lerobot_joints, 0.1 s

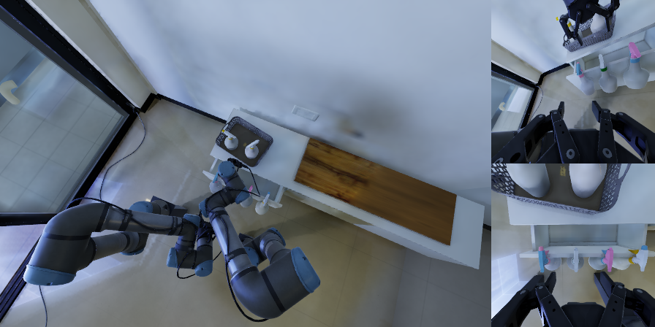R joints -37 -85 -126 -58 90 54, 350 -67 553, 3 -1 -100, -3 -100 1, 88. L joints -169 -92 -127 -77 135 -82, 117 -9 568, 66 41 -64, 5 -86 -50, 60. Camera 205 -219 1640, 24 10 -96, 37 -93 0
{"right_j1.pos": -37.0, "right_j2.pos": -85.3, "right_j3.pos": -126.1, "right_j4.pos": -58.4, "right_j5.pos": 90.2, "right_j6.pos": 54.2, "right_grip.pos": 100, "left_j1.pos": -169.3, "left_j2.pos": -91.8, "left_j3.pos": -126.6, "left_j4.pos": -76.8, "left_j5.pos": 134.7, "left_j6.pos": -81.5, "left_grip.pos": 69}

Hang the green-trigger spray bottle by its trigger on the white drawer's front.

{"done": true}
